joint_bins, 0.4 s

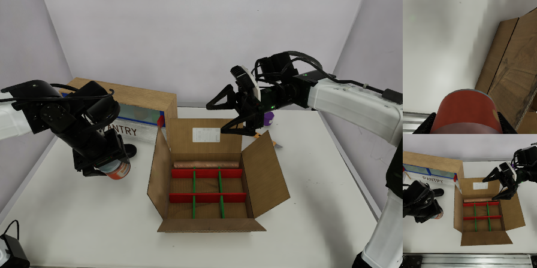R joints 29 102 92 -34 -78 -44, 270 -54 324, -35 92 -15, -93 -36 0, 87. L joints -44 79 75 -67 0 -67, 216 194 205, 25 -23 -94, 36 -88 31, 59. Camera -183 -18 678, 74 0 -67, 2 -100 2

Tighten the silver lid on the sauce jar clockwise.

150 149 140 160 126 150 237 106 133 152 132 128 99 50
